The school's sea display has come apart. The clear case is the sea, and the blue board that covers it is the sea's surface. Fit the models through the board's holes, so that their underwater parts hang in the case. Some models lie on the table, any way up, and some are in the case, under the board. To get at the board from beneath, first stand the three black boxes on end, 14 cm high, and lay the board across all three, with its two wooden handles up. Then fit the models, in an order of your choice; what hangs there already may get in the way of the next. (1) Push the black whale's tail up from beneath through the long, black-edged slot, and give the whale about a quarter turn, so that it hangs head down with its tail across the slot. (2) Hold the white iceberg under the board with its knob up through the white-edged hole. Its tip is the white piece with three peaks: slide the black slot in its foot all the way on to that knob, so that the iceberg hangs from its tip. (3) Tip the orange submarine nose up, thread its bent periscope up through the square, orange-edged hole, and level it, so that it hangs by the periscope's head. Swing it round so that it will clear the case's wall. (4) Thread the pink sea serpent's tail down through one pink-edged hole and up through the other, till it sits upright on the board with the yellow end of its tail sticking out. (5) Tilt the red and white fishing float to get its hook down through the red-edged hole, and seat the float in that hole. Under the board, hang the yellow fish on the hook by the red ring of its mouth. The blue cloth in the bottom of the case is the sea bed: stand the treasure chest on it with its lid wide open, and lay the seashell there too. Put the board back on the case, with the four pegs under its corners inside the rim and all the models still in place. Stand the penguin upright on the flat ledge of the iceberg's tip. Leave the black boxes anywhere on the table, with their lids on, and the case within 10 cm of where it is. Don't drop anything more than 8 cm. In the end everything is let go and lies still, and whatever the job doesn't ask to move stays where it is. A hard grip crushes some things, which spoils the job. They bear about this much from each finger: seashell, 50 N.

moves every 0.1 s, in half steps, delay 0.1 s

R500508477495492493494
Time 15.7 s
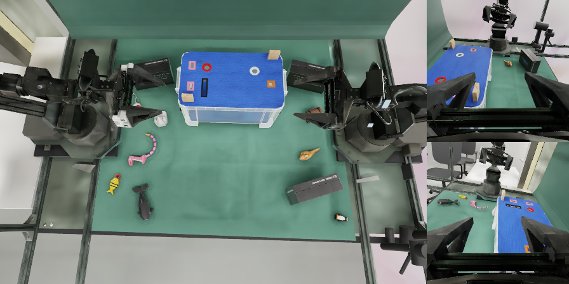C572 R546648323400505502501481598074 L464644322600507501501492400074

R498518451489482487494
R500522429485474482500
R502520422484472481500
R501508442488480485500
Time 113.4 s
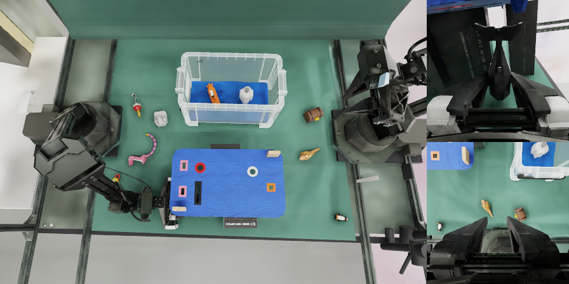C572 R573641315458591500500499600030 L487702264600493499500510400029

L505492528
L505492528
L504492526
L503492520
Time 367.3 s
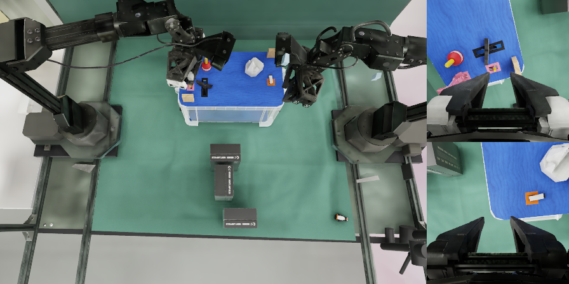C572 R544665328466594495513510599040 L485659343510599496469499405030

R503538424497502486500 L529526521507510519500
R503538426497502486500 L527524520507510519500
R508538426499502487500 L520512512506506510500
R512538427499502487500 L509498501
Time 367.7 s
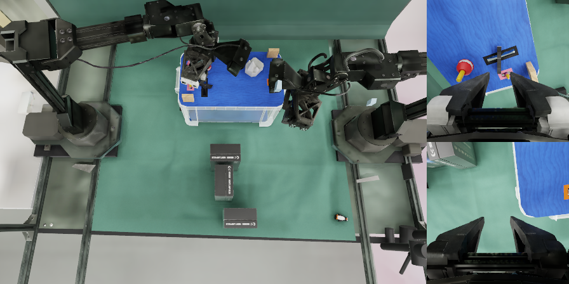C572 R544670316471596494516511598040 L489664347499600499466499406030

R512538427499502487500 L504490494
R517538427502502489500 L504488494
R522538429503502490500 L503488492
R524536429505500490500 L505490492
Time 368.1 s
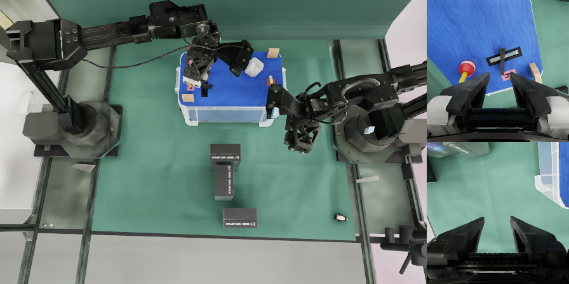C572 R547675303477597494520511597040 L489664348499600500466500406030

R527536432505502492500 L502492495
R532536434505502492500 L502492495
R532536434506500493500 L501494497
R537536436509500495500 L500494500
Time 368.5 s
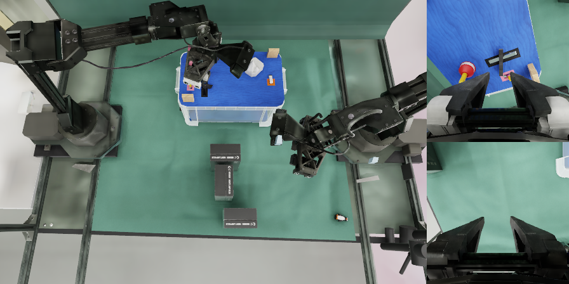C572 R552681290482598496522508597040 L489663347500600500465500406030

R540534437507500495500 L500496500
R543534440507500495500
R547532443507502497500
R549534444508500499500
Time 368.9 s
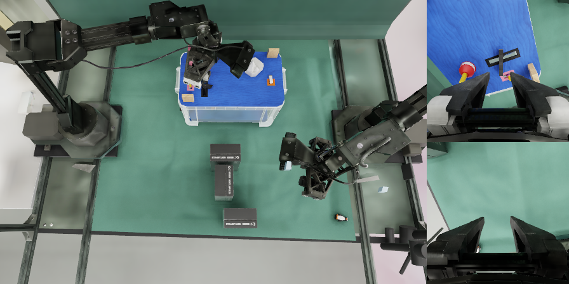C572 R560686279484599499525505597040 L489663347500600500465500406030

R552534446509500501500
R554532451509500501500
R557532454510500503500
R560532455510498503500
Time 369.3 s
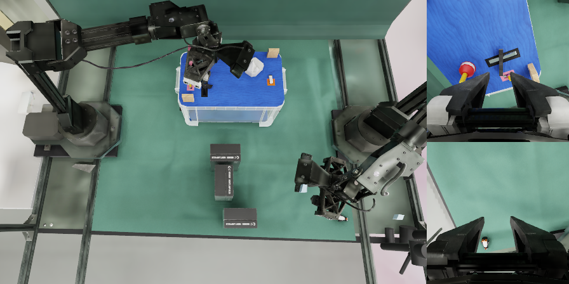C572 R569690269483599503527501596040 L489663347500600500465500406030

R561532459508498505500
R565530462507498506500
R564528465507498506500
R566530470507498508500
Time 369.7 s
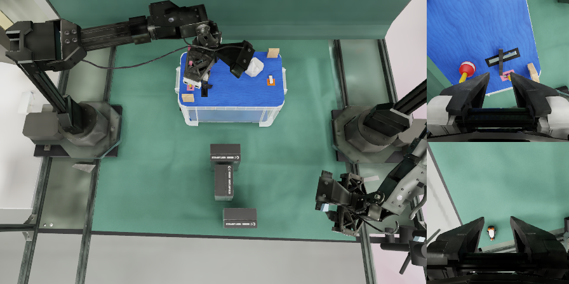C572 R581695260480598506527500596040 L489663347500600500465500406030

R562528476505498509500
R556524483505496509500
R544520487505496507500
R526514496504496505500
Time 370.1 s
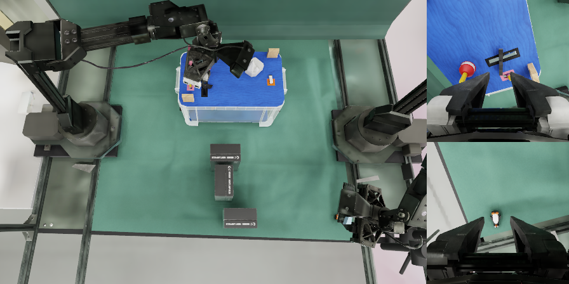C572 R591698255476597507527500596040 L489663347500600500465500406030

R520512501504498505500
R518512502504500505500
R520512501504498505500
R518512502504498505500
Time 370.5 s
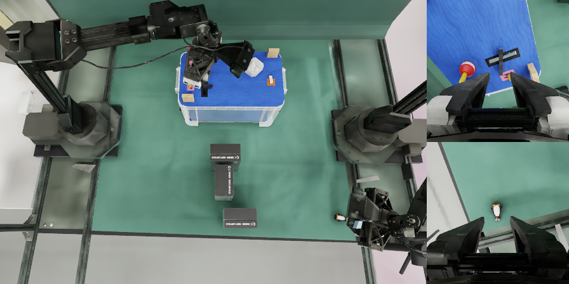C572 R595699254475596507527500596040 L489663347500600500465500406030

R514510503504498505500
R512510504504498505500
R510510505
R512510504
